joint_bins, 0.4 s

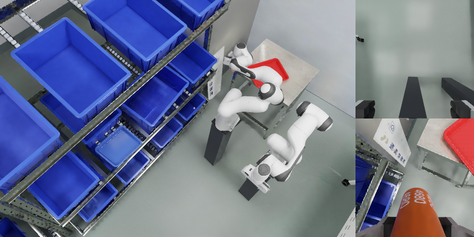R joints -74 -55 -67 -149 -55 113 92, -324 -485 262, -4 -5 -100, -49 87 -2, 43. L joints 1 -38 1 -160 0 119 45, 320 258 297, -4 -2 -100, 3 -100 2, 78. Camera 1054 320 2104, -33 -36 -87, -74 67 1

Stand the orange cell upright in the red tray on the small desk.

127 137 105 144 123 137 129 0 128 128 128 128 128 128 128 255
